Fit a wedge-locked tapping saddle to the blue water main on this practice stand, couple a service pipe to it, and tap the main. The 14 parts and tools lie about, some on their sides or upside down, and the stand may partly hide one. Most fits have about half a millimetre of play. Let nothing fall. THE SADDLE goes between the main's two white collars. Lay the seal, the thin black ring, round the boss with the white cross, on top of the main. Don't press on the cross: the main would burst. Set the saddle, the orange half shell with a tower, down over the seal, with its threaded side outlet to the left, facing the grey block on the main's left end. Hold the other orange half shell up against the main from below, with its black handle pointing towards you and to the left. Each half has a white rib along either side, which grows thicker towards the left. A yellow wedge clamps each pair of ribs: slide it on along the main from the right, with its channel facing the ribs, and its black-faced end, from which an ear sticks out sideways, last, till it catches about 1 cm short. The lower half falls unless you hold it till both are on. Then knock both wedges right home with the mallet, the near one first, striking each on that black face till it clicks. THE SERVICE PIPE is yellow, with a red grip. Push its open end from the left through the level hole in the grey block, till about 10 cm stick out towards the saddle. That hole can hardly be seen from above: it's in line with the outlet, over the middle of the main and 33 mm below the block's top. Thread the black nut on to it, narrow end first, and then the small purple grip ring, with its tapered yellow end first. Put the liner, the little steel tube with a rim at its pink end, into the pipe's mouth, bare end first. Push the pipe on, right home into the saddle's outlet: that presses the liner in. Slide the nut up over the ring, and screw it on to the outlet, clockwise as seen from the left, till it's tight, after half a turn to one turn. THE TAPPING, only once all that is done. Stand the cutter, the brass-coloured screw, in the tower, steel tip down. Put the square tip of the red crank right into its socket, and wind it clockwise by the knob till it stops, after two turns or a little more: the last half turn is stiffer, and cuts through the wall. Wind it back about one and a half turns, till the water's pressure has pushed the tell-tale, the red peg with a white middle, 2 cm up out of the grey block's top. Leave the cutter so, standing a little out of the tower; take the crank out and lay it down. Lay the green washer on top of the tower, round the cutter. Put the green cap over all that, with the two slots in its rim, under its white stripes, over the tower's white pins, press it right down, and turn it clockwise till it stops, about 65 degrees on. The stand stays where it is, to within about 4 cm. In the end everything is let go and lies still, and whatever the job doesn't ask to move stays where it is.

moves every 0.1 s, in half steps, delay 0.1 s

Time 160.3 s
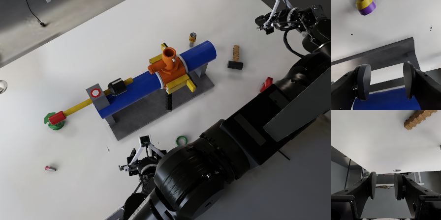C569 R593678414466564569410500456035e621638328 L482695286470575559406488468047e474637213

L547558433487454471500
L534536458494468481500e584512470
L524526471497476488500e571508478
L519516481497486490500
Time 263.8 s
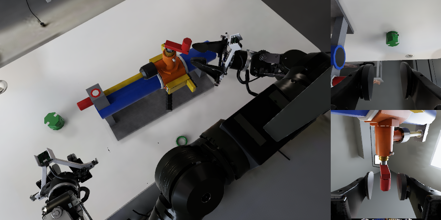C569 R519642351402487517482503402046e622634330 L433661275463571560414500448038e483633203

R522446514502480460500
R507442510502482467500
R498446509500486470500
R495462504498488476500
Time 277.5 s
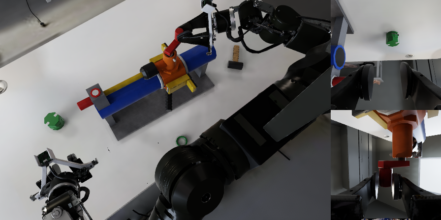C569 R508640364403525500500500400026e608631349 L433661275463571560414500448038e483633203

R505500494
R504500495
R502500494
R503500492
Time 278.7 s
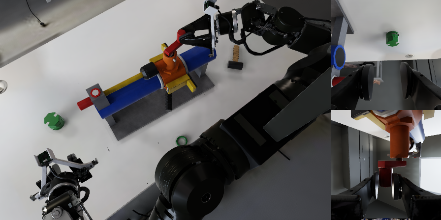C569 R509640363403525501499500400026e610630348 L433661275463571560414500448038e483633203

hold
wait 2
R494498505
R484498511500496500490
R470498520
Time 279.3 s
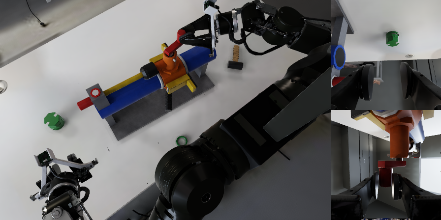C569 R509640363403526499501499400026e608631349 L433661275463571560414500448038e483633203

R455498527
R447496518
R441496509
R440494493503498502490
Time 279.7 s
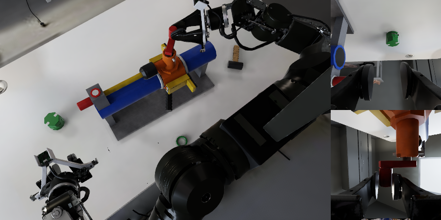C569 R501640366403526499501498400026e601634352 L433661275463571560414500448038e483633203

R443494483
R453494470
R458494462
R469494455
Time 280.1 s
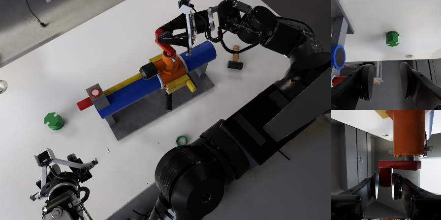C569 R493640362403526499501499400026e593637353 L433661275463571560414500448038e483633203

R477494451
R492494454
R502494460
R516496465
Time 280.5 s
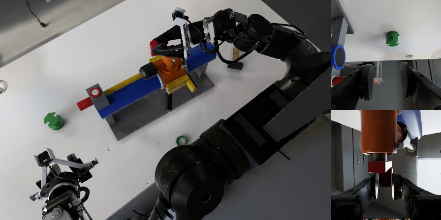C569 R490640350404527497503500400026e591639352 L433661275463571560414500448038e483633203

R527496467502504501490
R536496475
R542496484
R548498498499506502490
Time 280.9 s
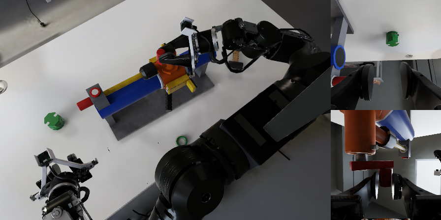C569 R496640345404527498502501400026e596639350 L433661275463571560414500448038e483633203

R552498506498506499490
R552500521498506499490
R551502532501506498490
R544502545501508498490
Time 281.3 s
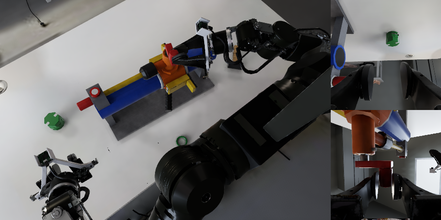C569 R506639345403525498502500400026e607634348 L433661275463571560414500448038e483633203

R538500553501508498490
R525498561501506498490
R516496566503506500490
R502494571504508501490
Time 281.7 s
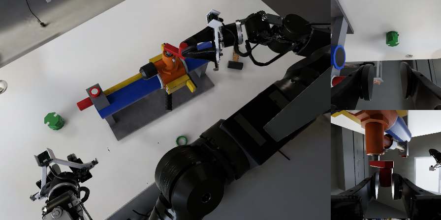C569 R511638350403525494505497400026e612629347 L433661275463571560414500448038e483633203

R492492578504510501490
R476490579506512502490
R465494584507516500490
R454498576507516500490
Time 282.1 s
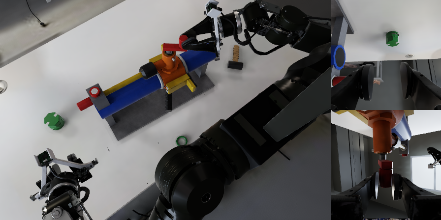C569 R509637357403525492507497400026e610629349 L433661275463571560414500448038e483633203

R446496547504508501490
R443494520
R442494504503500502490
R444492488
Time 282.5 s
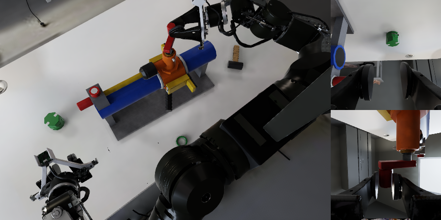C569 R499637366403526499501499400026e599633353 L433661275463571560414500448038e483633203

R445488477
R452488460
R459488448502494504490
R471488439499492504490
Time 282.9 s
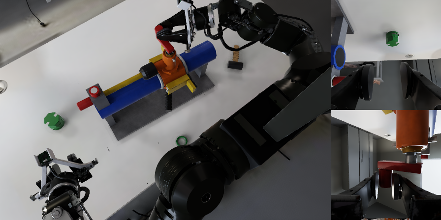C569 R491637362404527502499501400026e592636354 L433661275463571560414500448038e483633203

R483488433498492503490
R498492442
R510494460
R521494471502506504490
